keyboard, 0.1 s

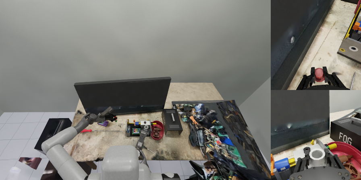R 109 1017 515, 37 4 93, 93 0 -37, 36. L -186 1046 637, 68 58 44, 54 0 -84, 19. Camera 1149, 1 72 70, 100 -1 0

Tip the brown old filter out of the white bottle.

R> r5 x36 L> d1 r4 s3 x19
